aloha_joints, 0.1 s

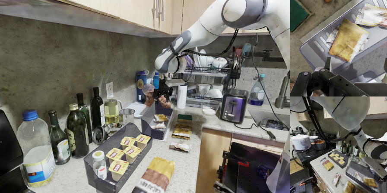R joints -21 31 -4 -102 7 137 -10, 621 -272 136, 8 2 -100, 36 93 5, 88. Camera 200 578 487, 52 -80 -31, -84 -55 1
[-0.362, 0.545, -0.074, -1.775, 0.129, 2.390, -0.169, 1.00]

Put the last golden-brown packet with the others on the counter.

[-0.336, 0.576, -0.098, -1.761, 0.122, 2.383, -0.058, 1.00]
